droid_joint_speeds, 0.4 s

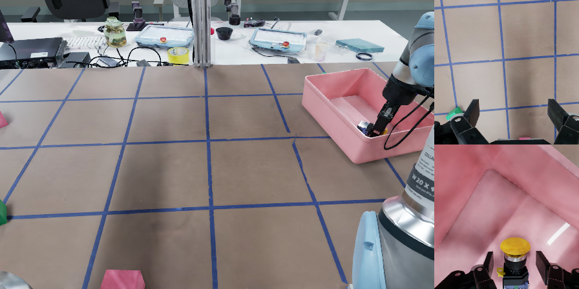R joints 62 -70 115 -137 -87 104, 534 -491 30, 3 4 -100, -74 67 0, 60. L joints -90 -89 -86 -90 88 4, 503 231 382, 7 -3 -100, -6 -100 3, 87. Camera -95 15 556, 75 -5 -66, -6 -100 1

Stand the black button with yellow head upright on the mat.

[0.00, 0.00, 0.00, 0.00, 0.00, 0.00, 0.93, 0.00, 0.00, 0.00, 0.00, 0.00, 0.00, 0.00]
